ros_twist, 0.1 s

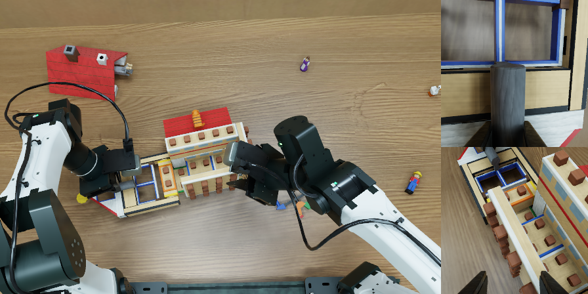R 229 1 191, 18 73 -66, 97 -25 -1, 33. L 244 266 80, -18 -31 -93, -95 -20 25, 18. Camera 34 36 906, 34 -1 -94, -3 -100 0

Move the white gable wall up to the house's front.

right_twist: {linear: {x: 0.000, y: 0.000, z: 0.000}, angular: {x: 0.00, y: 0.00, z: 0.00}}
right_gripper: {position: 0.033}
left_twist: {linear: {x: 0.002, y: 0.007, z: -0.003}, angular: {x: 0.00, y: 0.00, z: 0.00}}
left_gripper: {position: 0.000}
